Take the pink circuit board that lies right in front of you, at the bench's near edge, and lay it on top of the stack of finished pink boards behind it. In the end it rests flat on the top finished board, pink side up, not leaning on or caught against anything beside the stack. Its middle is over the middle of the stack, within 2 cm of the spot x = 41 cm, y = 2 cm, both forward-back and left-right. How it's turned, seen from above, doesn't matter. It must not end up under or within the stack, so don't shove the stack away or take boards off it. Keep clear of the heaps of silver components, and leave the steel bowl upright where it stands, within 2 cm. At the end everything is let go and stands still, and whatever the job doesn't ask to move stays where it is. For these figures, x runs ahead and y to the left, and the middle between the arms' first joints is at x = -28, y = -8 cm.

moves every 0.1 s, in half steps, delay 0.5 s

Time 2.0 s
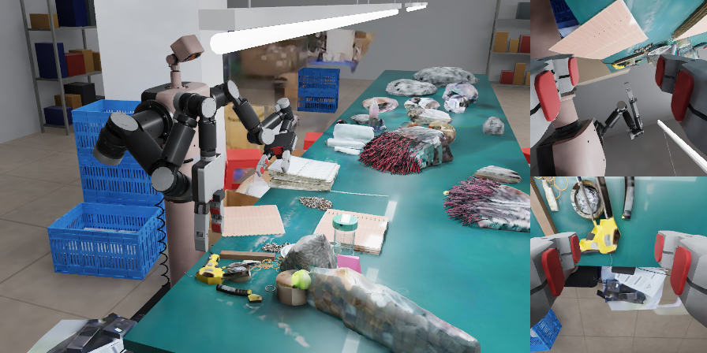C520 R459676582498600502468501405106e432623569 L508683761480534408591471470106e488658814

L501502508491488512500e485508499
L499502504496492508500e489504500
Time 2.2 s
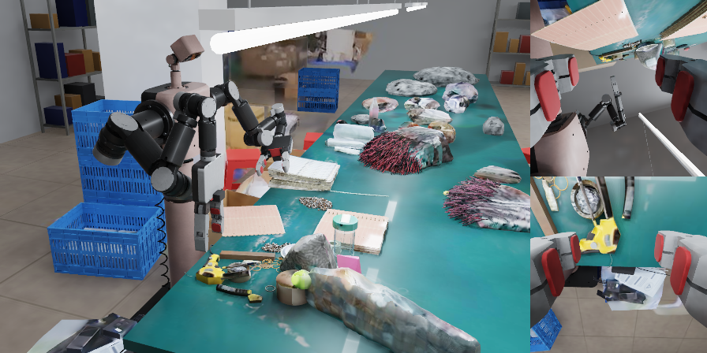C520 R459676582498600502468501405106e432623569 L509682762489525404596477483106e484660814

L498502501e495502498
hold
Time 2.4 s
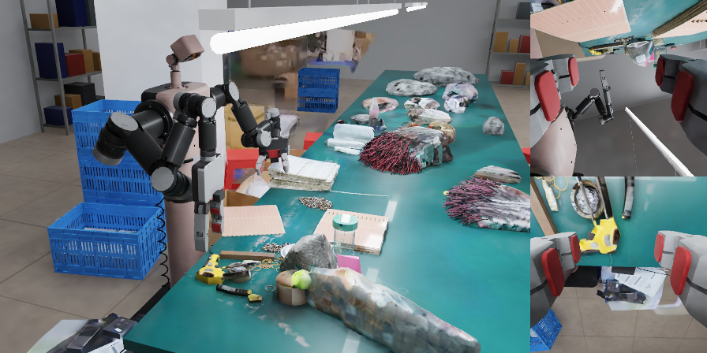C520 R459676582498600502468501405106e432623569 L509682763497519402598483493106e481662814

L496504501
L496504501
